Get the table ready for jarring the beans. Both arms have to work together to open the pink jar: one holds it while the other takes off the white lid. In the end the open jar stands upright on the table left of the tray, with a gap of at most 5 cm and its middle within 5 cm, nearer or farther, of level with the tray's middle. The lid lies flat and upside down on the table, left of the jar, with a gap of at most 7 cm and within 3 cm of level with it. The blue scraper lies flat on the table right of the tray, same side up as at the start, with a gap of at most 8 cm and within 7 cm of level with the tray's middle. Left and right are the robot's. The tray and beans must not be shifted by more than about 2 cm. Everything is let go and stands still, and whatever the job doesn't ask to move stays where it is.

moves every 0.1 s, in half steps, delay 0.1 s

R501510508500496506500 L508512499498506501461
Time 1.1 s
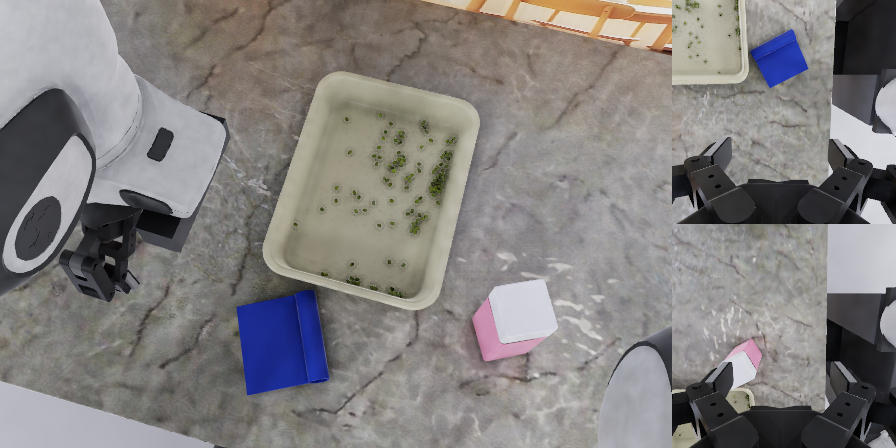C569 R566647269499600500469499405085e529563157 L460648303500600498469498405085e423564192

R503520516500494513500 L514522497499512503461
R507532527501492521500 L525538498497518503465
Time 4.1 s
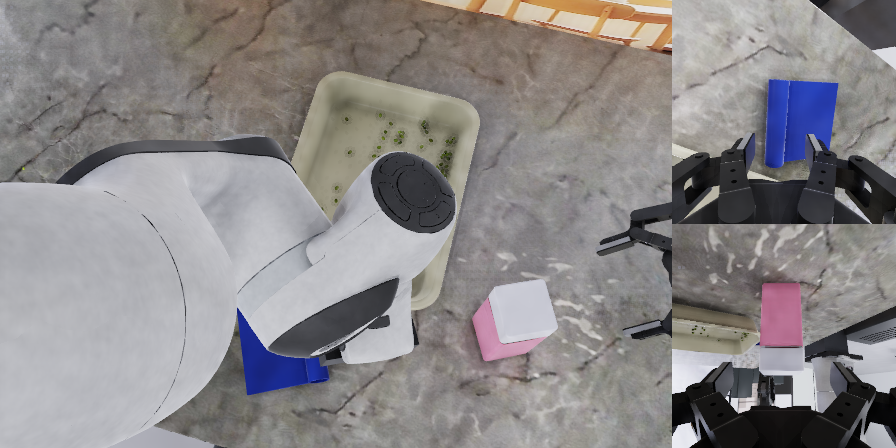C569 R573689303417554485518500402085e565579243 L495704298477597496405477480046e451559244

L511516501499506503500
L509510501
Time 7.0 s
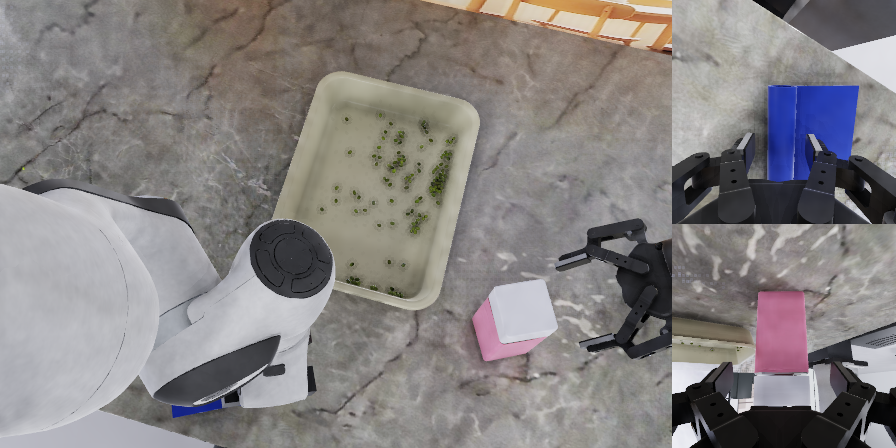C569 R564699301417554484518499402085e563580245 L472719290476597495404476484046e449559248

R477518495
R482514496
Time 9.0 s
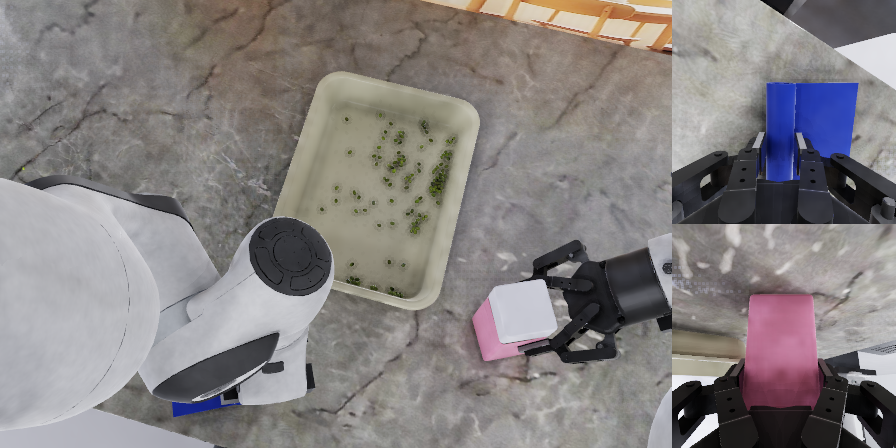C569 R553707299418555485518500402056e560580246 L471718291476597496404476484025e449559248

R502500499500500500460 L501504497500500500475
R500500500500500500460 L501504497
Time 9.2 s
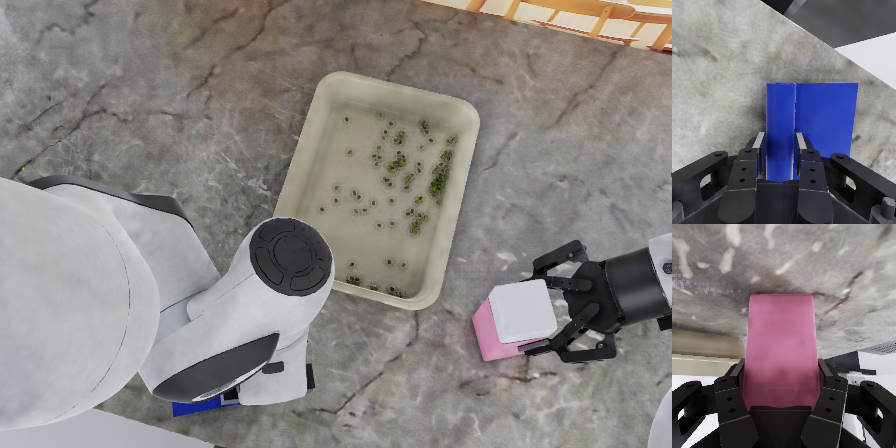C569 R553707299418555485518500402055e560580246 L471718291476597496404476484025e449559248

L501504497
L501504497
L501504497
L501504497
R500476500 L501476497
R500454500 L501450497
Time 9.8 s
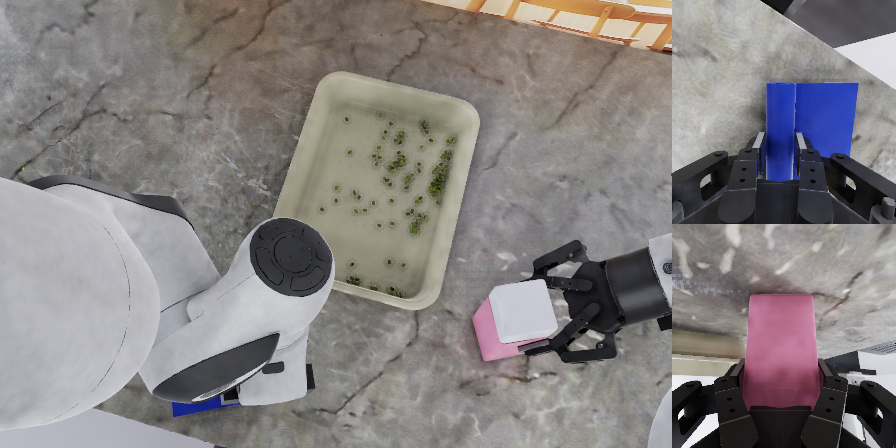C569 R553707299418555485518500402055e560580246 L471718291476597496404476484025e448559247

R506432498 L507416502500498500490
R511430494500502500490 L513406502500496500490
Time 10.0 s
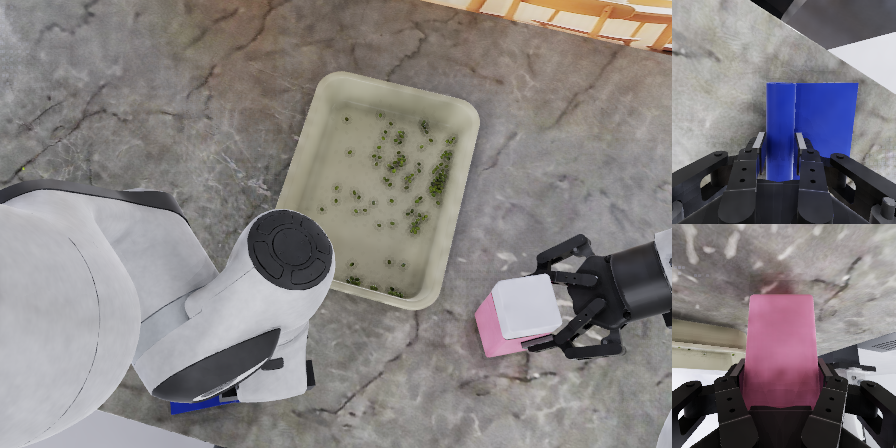C569 R553701300418555485518500402055e559578244 L472712292476597496404476483025e444557242

R518448492500506500490 L528420508498494501490
R520464489498506501490 L535436511498494501490
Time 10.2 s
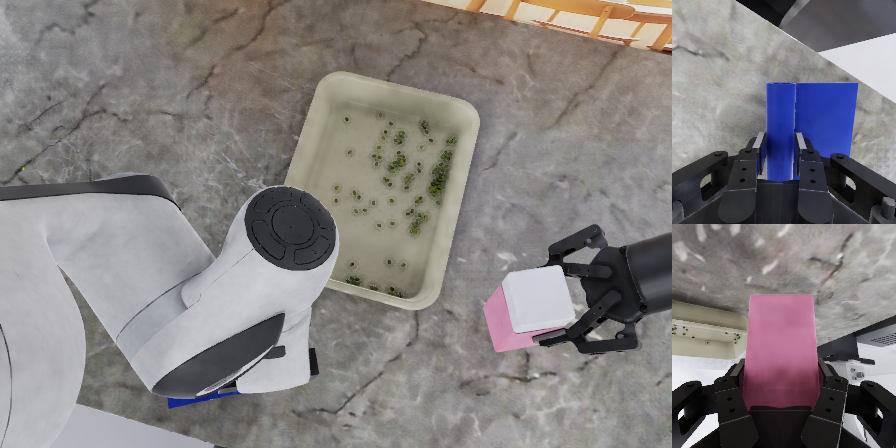C569 R554695299417555486517500401055e559574240 L473702292476597496405476482025e438555233

R518472492498506501490 L536450513498494501490
R521478493500506500490 L540452514498492501490
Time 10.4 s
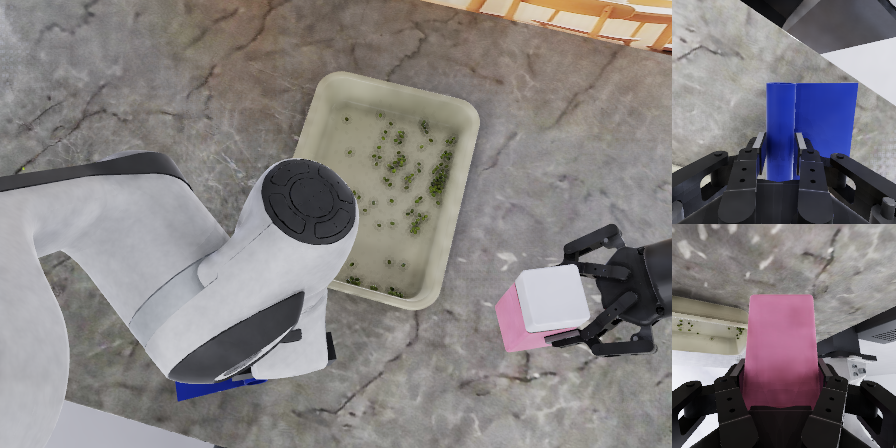C569 R557692298417555488514500401055e559572237 L477697294476597495405476480025e436555230

R527480493500508500490 L546452518500490500490
R528482490500508500490 L552454523500490500490
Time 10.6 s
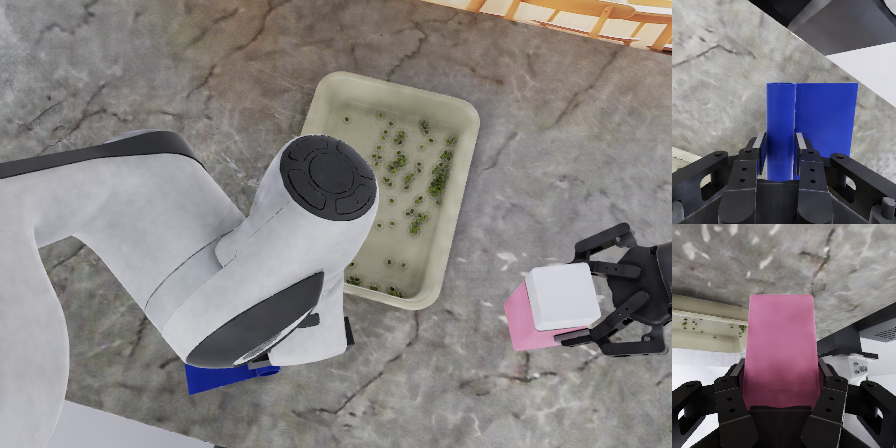C569 R559690298417555490512500401055e560572236 L481692296477597495406476477025e436555230

R528482490500506500490 L554462522498488501490
R529480492500508500490 L556468523498486501490
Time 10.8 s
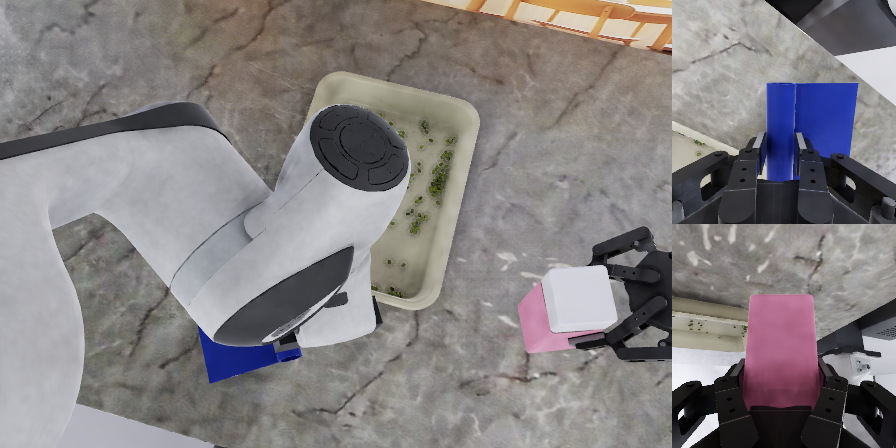C569 R563688297417555493509500400055e561571234 L486687299477597494407477473025e437555230

R521484493499506503490 L544478517498490501490
R521488493501506502490 L540488514498490501490
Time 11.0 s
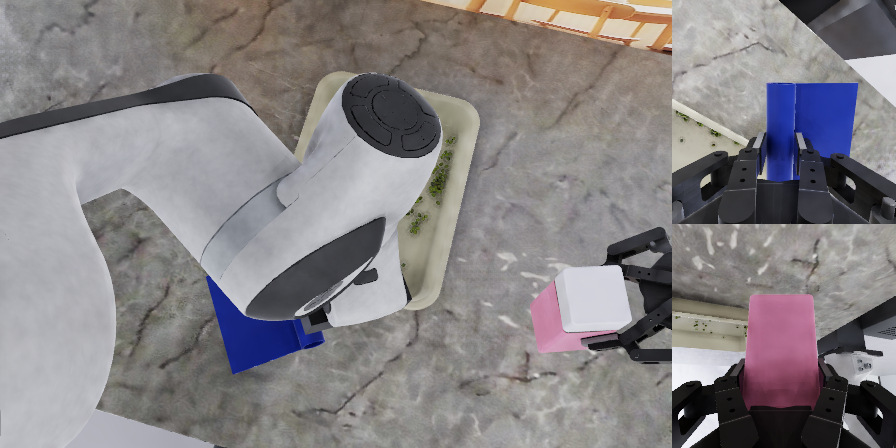C569 R566686297417555495506500400055e561570233 L492684301478597493408476469025e439555233

R518488496500504500490 L543494515498486501490
R513490500 L556496523500484500490
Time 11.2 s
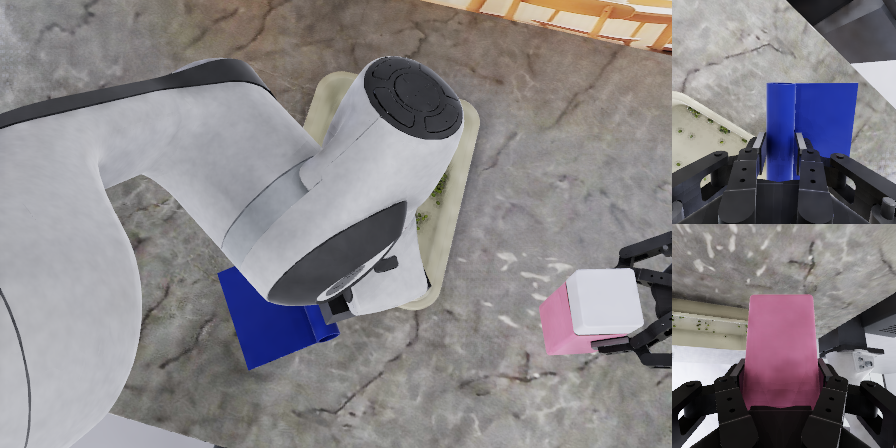C569 R568686296416554497504500400055e562570233 L495683303478597492409476465025e442556235

R504492499 L558498523499484503490
L551500521498486501490
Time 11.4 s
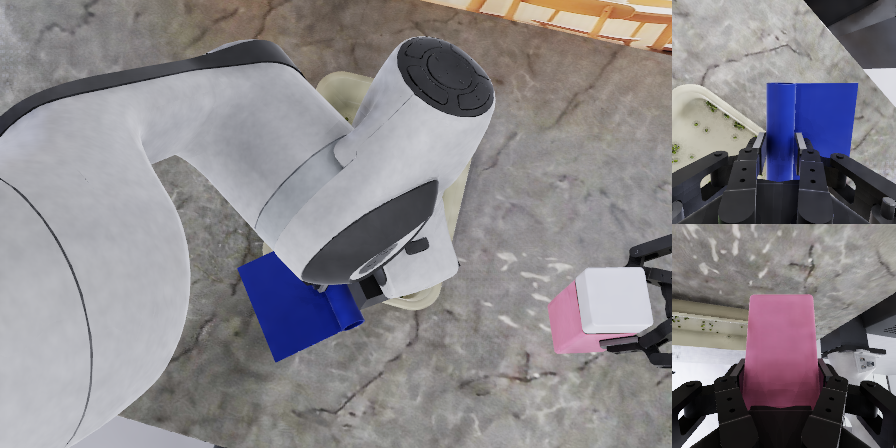C569 R569685296416555498503500400055e562570232 L501683306478597491412476460025e446557238

L549498521498486501490
L551496521500484500490
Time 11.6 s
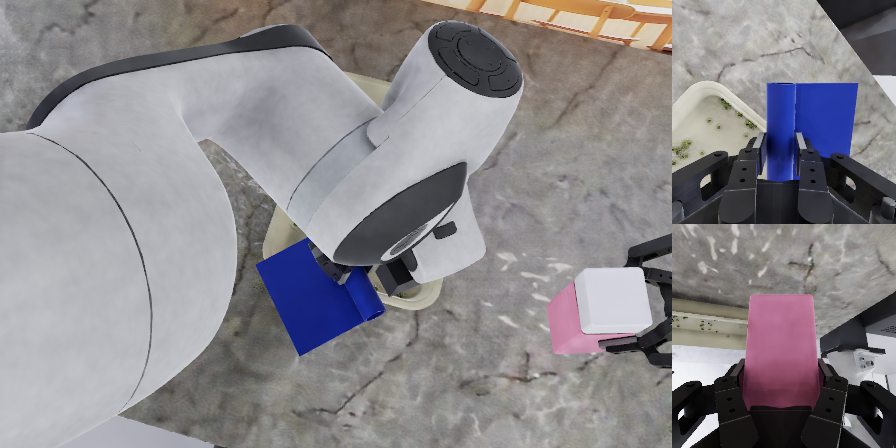C569 R569685296416555497503500400055e562570232 L506683308479597489414476455025e449558242

L553498518498484501490
L553498520498486501490
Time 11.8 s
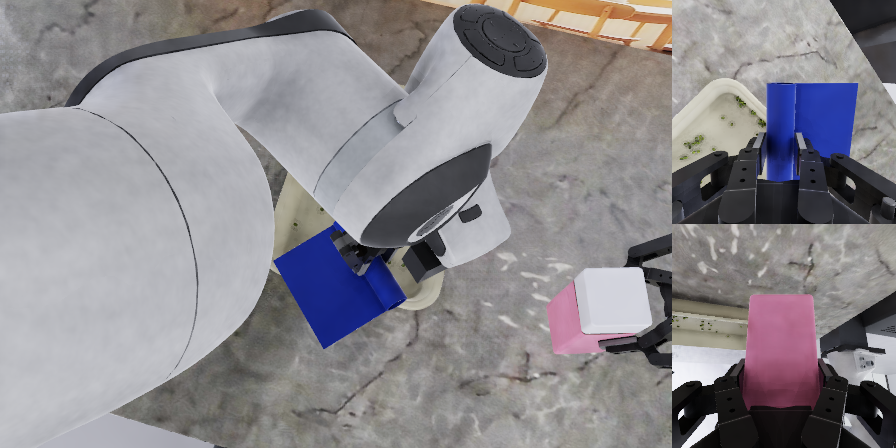C569 R569685296416555497503500400055e562570232 L511683310479597488417476450025e453559245

L552500523498486501490
L553498520500484500490
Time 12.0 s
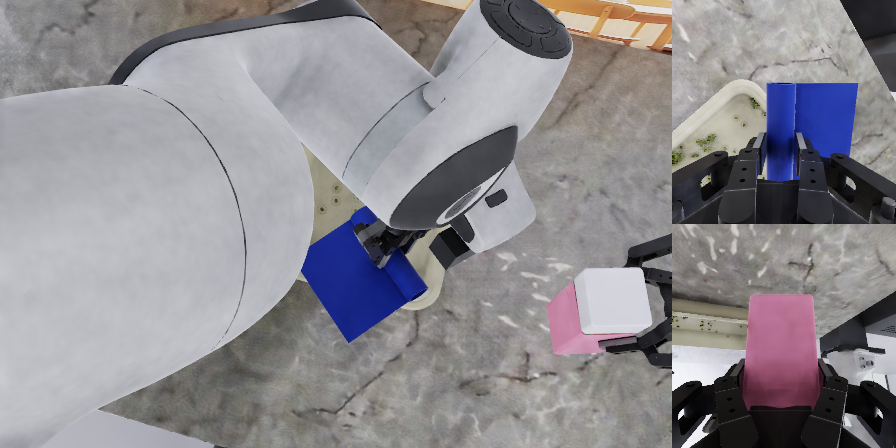C569 R569685296416555497503500400055e562570232 L516683313480597487419476446025e456561248

L553498518498484501490
L553498520498486501490
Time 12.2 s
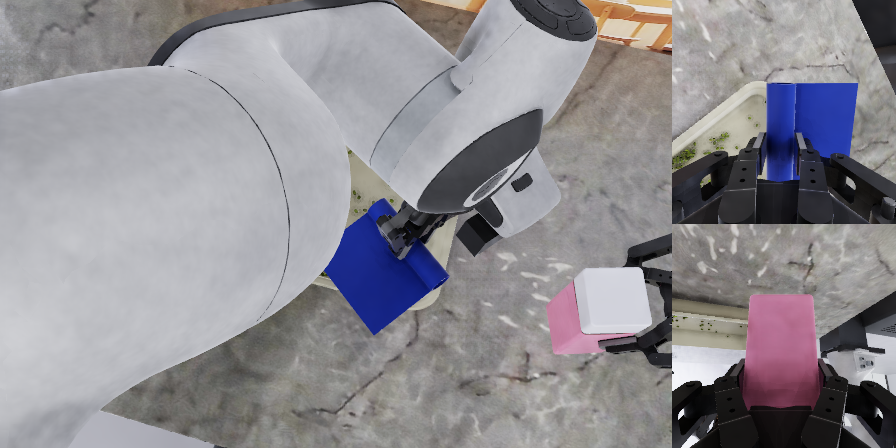C569 R569685296416555497503500400055e562570232 L522683315481597486423476441025e460563251

L554498522498484501490
L553498520500484500490
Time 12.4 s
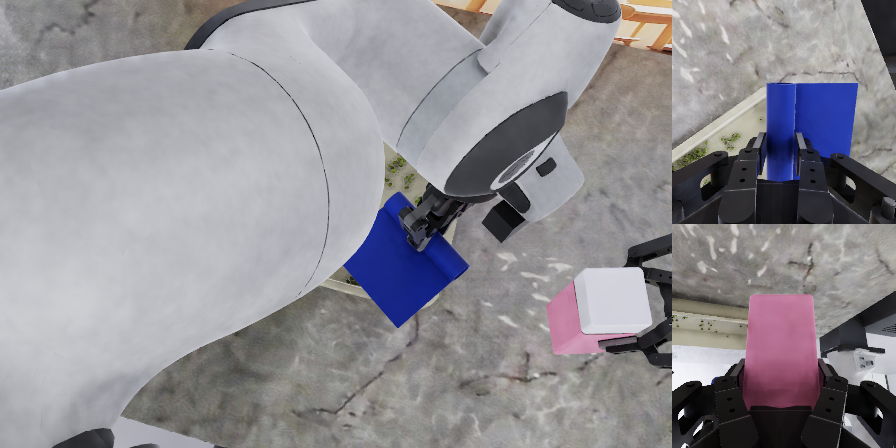C569 R569685296416555497503500400055e562570232 L527683318482597485426476437025e463565253

L551496519498486501490
L553496520498486501490
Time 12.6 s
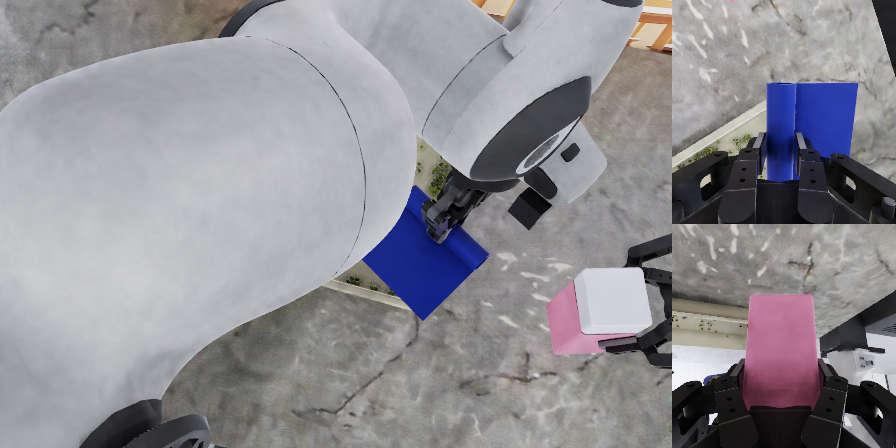C569 R569685296416555497503500400055e562570232 L532683320483597484430476433025e466567256

L554498522498484501490
L553500520500484500490
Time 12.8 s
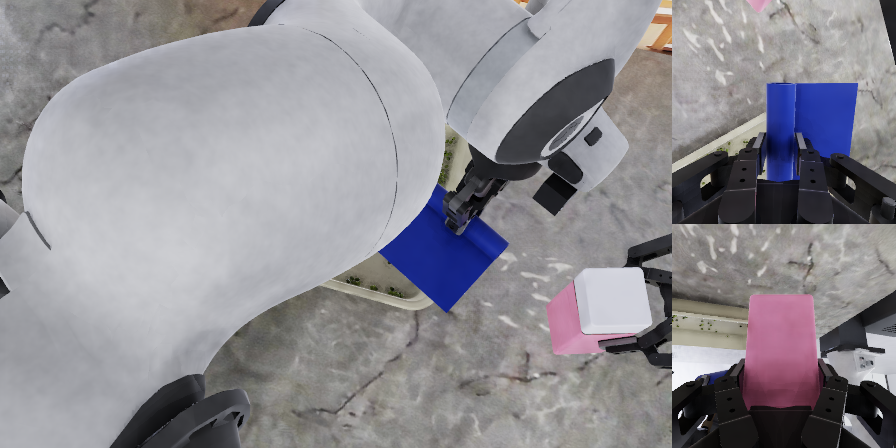C569 R569684296416555497503500400055e562570232 L537683323483597483434476429025e469570259

L553498518498486501490
L551500519498486501490
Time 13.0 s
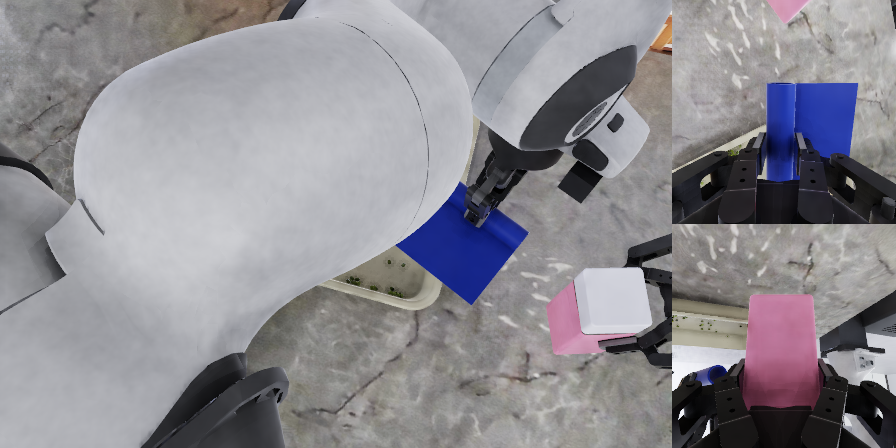C569 R569684296416555497503500400055e562570232 L542683325484597482438476426025e472573261

L551506521498484501490
L546518518500484500490
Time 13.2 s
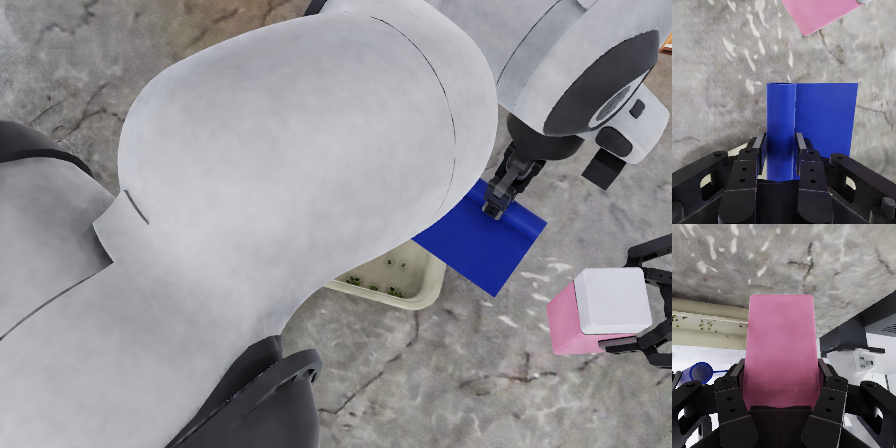C569 R569684296416555497503500400055e562570232 L547684328485597481442476422025e475576263

L543524515500486500490
L540530514498486501490
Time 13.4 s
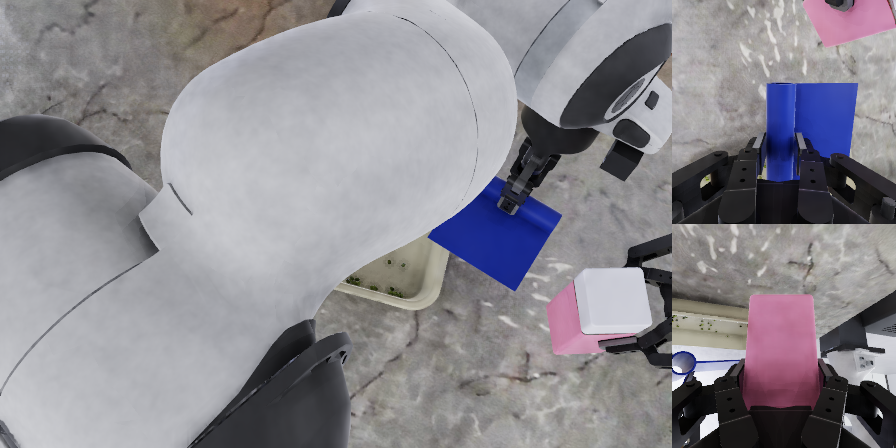C569 R569684296416555497503500400055e562570232 L551686330486597481446476419025e478580266

L541532516498484501490
L539534516498484501490
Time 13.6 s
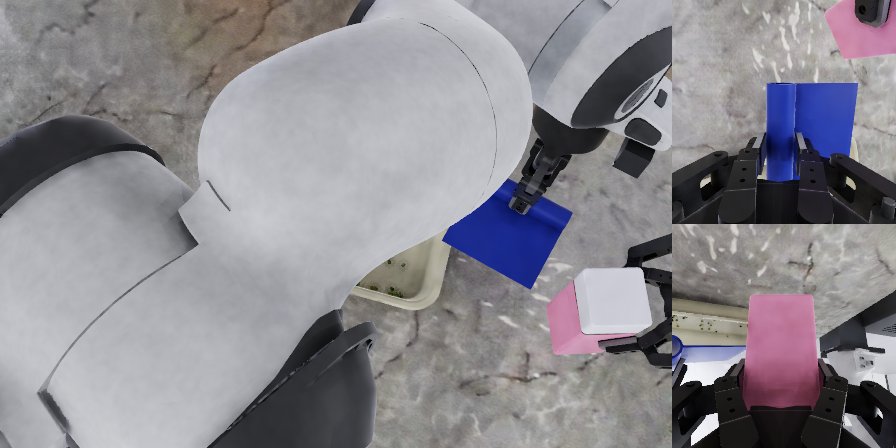C569 R569684296416555497503500400055e562570232 L555690331487597480451476416025e481584268

L541532516500486500490
L540532514500486500490
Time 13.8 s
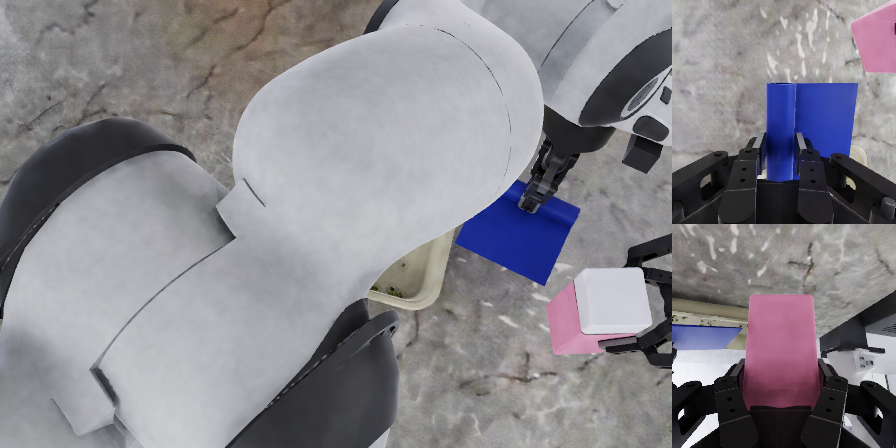C569 R569684296416555497503500400055e562570232 L559694334488597479456476414025e484589271

L540532514500484500490
L536536513498486501490
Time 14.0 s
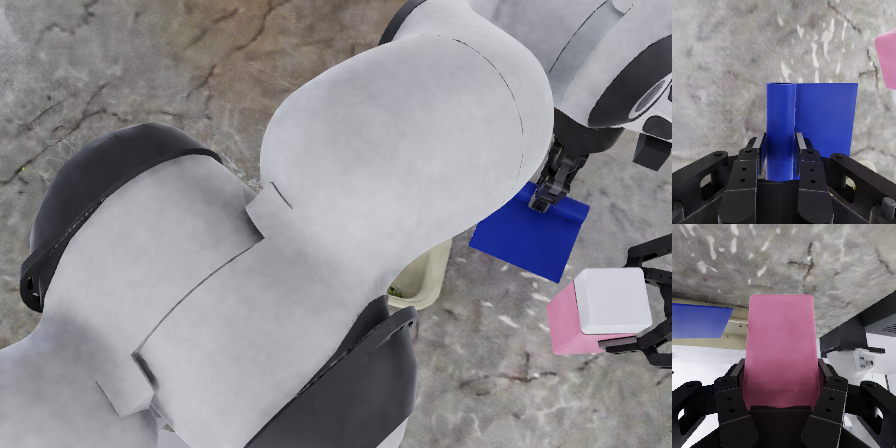C569 R569684296416555497503500400055e562570232 L563698335490597479461476411025e487594272

L534536512498488501490
L525540506500492500490
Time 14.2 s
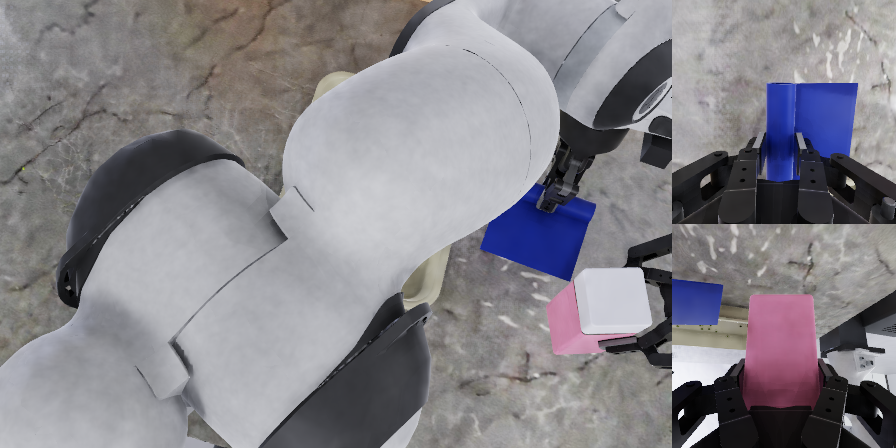C569 R569684296416555497503500400055e562570232 L566702337491597478465476409025e489599274

L518544504499496498490
L511542501
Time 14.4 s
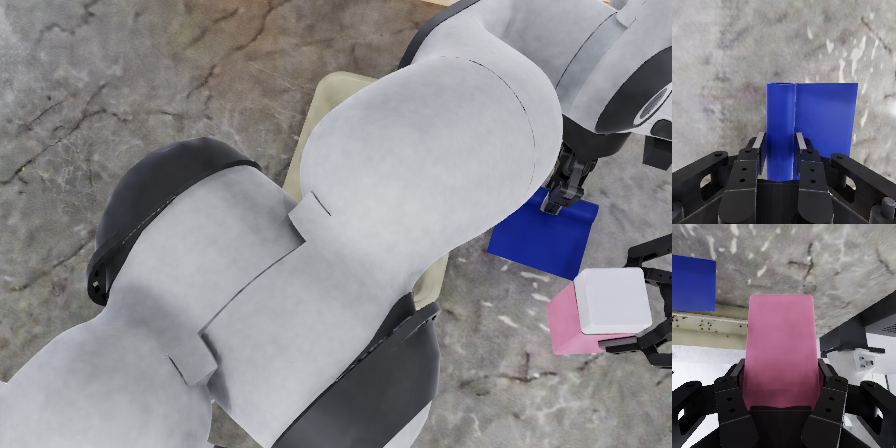C569 R569684296416555497503500400055e562570232 L568707338491597478467476409025e491603276

L506536500
L504526499
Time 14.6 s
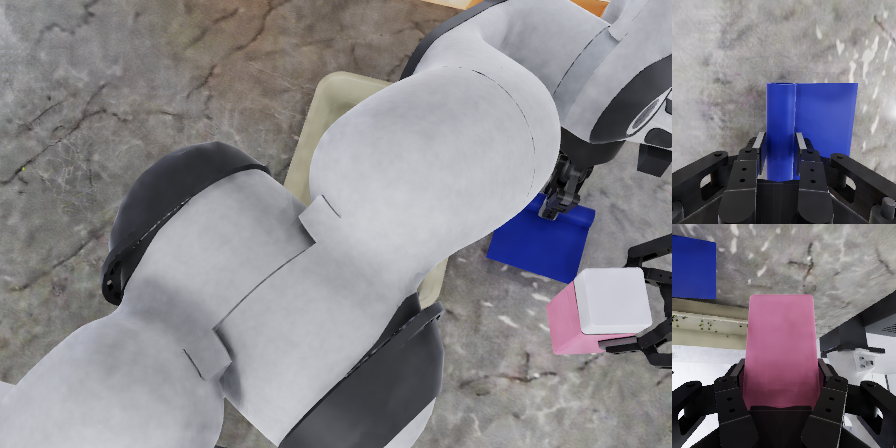C569 R569684296416555497503500400055e562570232 L569711338492597477468476408025e492606276

L505512496
L505510496
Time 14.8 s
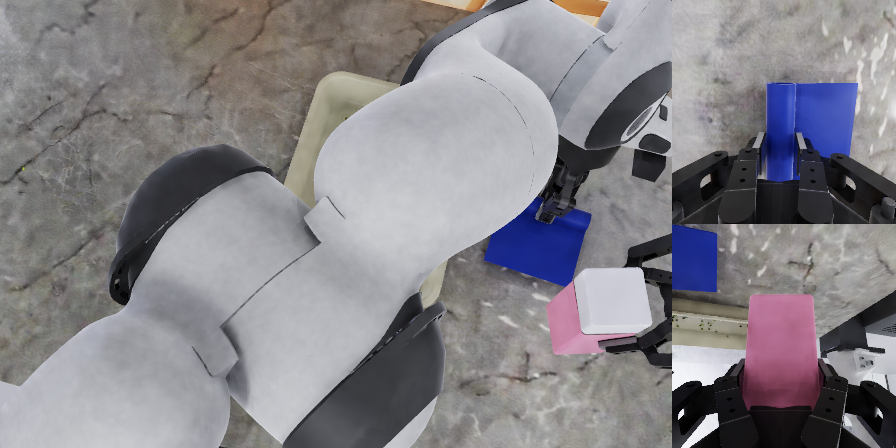C569 R569684296416555497503500400055e562570232 L569714338492597477468476408025e492607277

L505512496
L505516496
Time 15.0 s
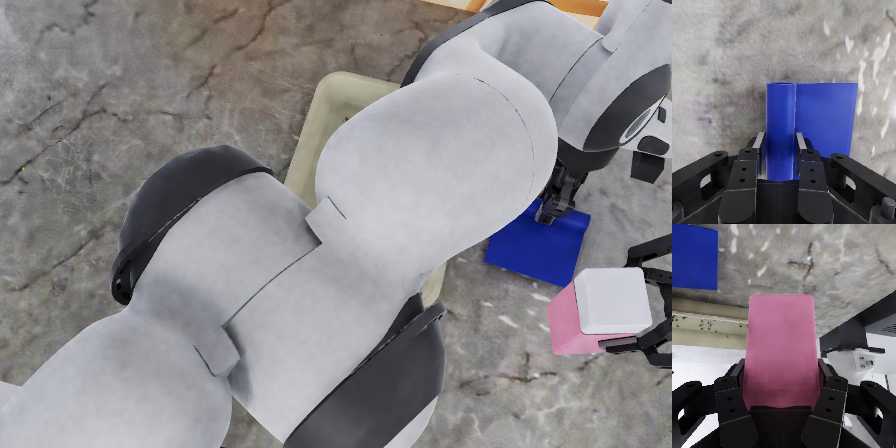C569 R569684296416555497503500400055e562570232 L569715338492597477468476408025e492608277

L505514496
L506506498
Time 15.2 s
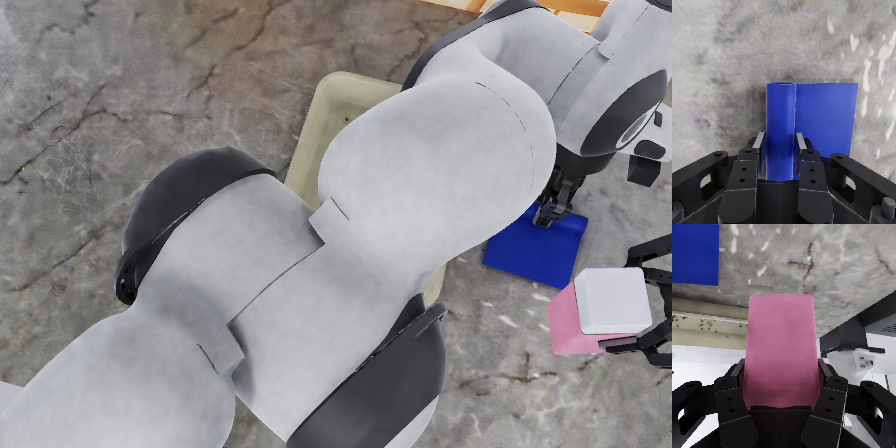C569 R569684296416555497503500400055e562570232 L569717338492597477468476408025e492609277

L506506498
L506510498
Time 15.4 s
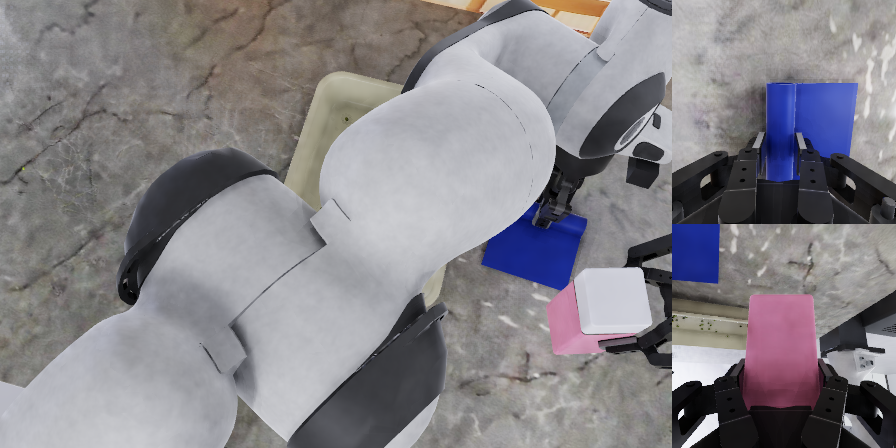C569 R569684296416555497503500400055e562570232 L569718338492597478468476408025e493609277

L503510497
L503508497
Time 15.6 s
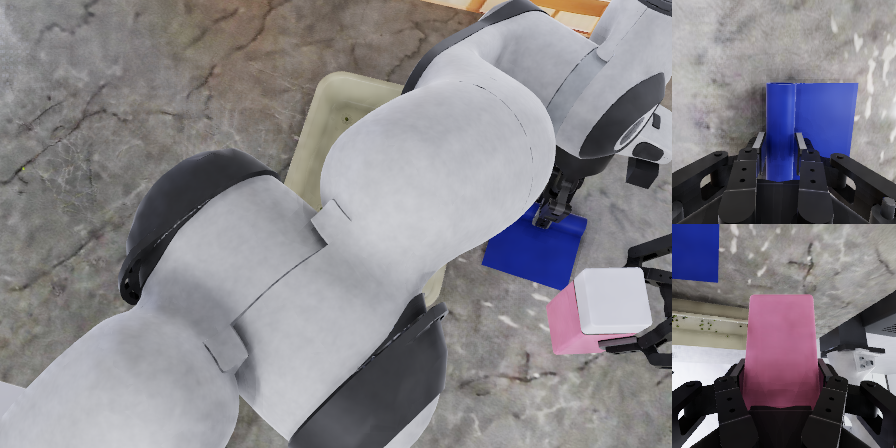C569 R569684296416555497503500400055e562570232 L569718338492597477468476408025e493610277

L503506497
L503506497
L503506497
L503506497
L503506497
L503506497
L503506497
L503506497500498500540
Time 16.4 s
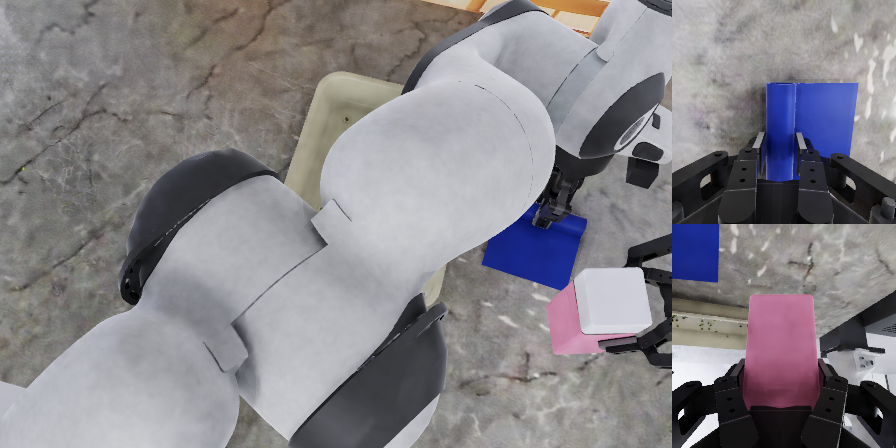C569 R569684296416555497503500400055e562570232 L569718338492597477468476408025e493610277

L503506497500498500540
L503480497500500500540
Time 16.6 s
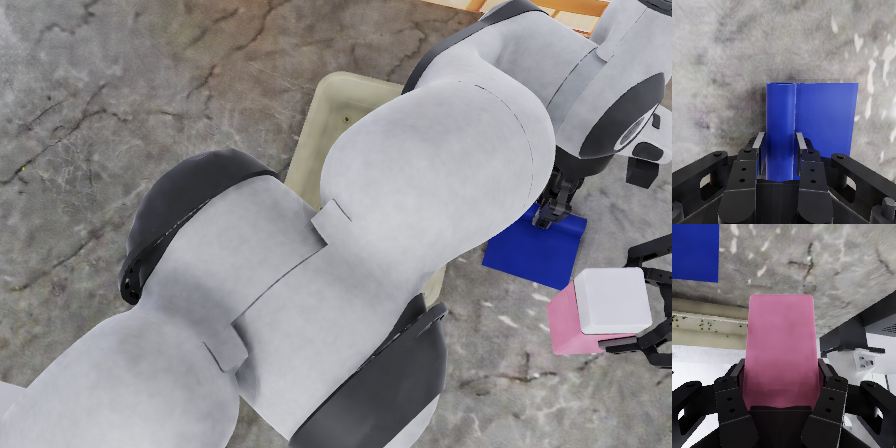C569 R569684296416555497503500400055e562570232 L569719338492597477468476408030e493610277

L503448497500500500540
L497420497498496501540
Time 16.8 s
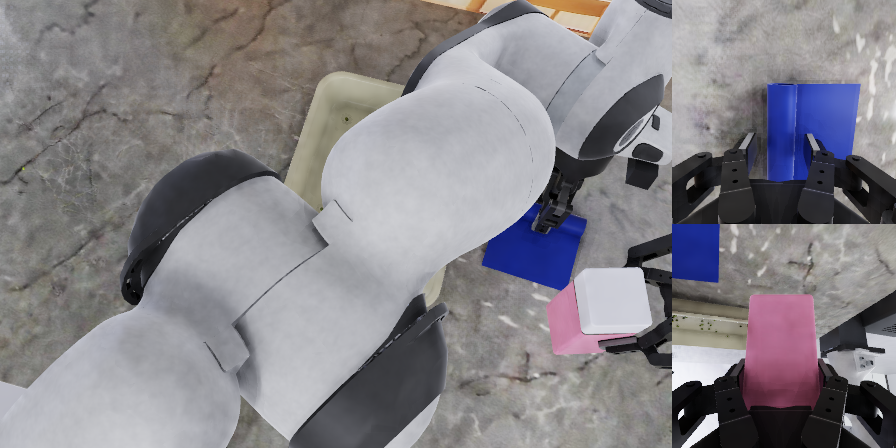C569 R569684296416555497503500400055e562570232 L569717338492597477468476408047e493609277

L489422497497492503533
L491460497496494501525
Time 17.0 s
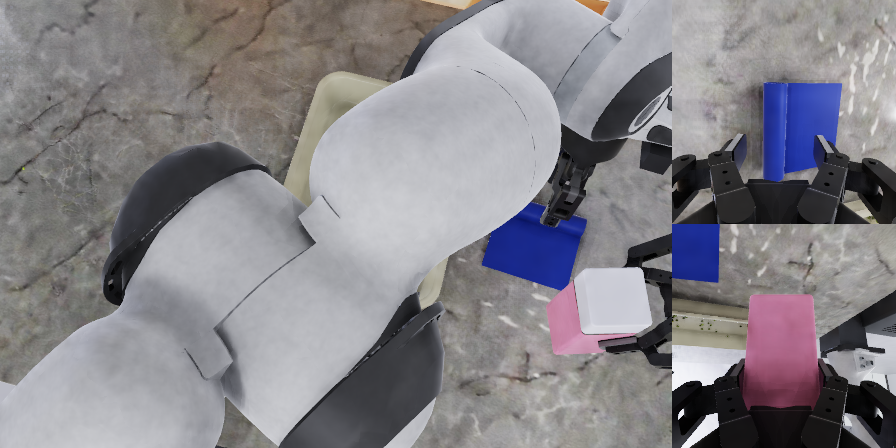C569 R569684296416555497503500400055e562570232 L569708338492597477470476408065e491605276

L485474499492488503516
L477472499489482504507
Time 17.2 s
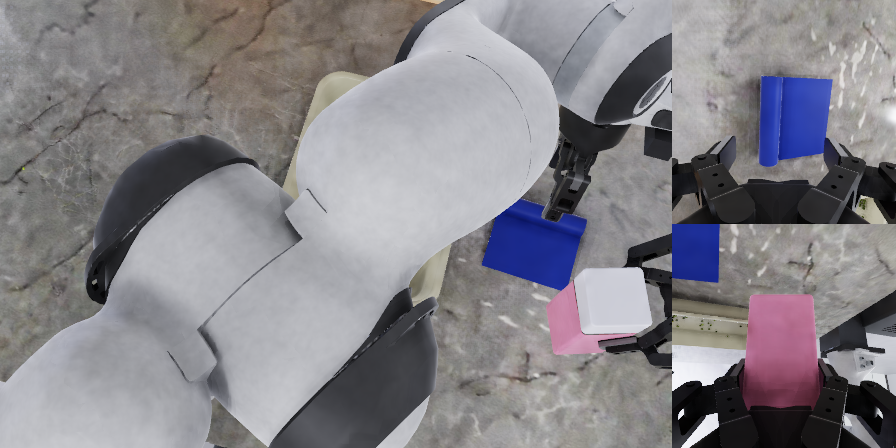C569 R569684296416555497503500400055e562570232 L568704338492597475473474407081e490603276

L465468508485474507500
L461472509484468508500
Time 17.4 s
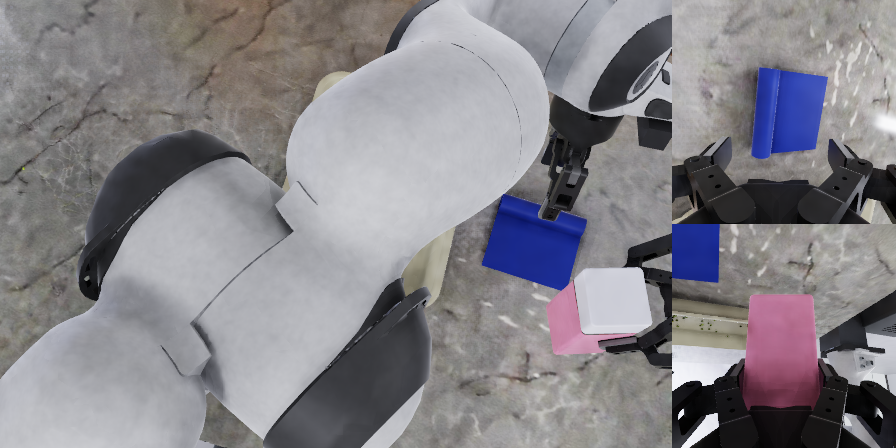C569 R569684296416555497503500400055e562570232 L564702339492595471481470407085e489603277

R490500508501502502490 L460488505482468508500
R478500516 L461492504484468508500
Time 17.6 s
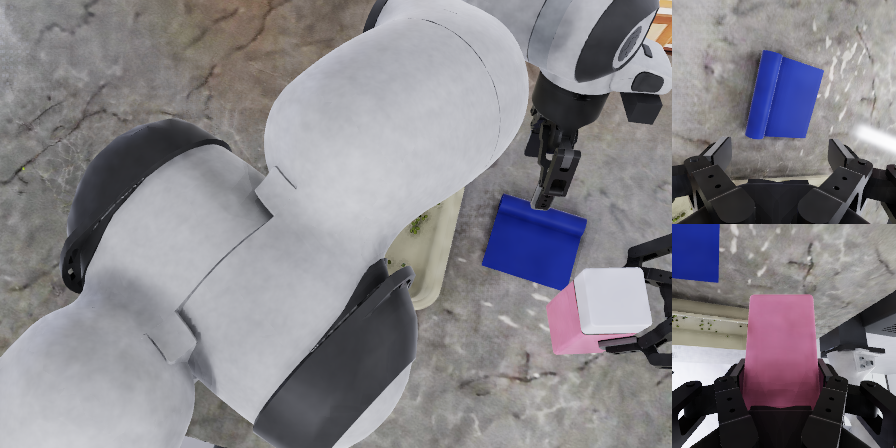C569 R568684296416555497503500400055e562570232 L560699340493593464493464407085e487602279

R464502525501504504490 L462486506484468508500
R458502531501506504490 L463484504484468508500
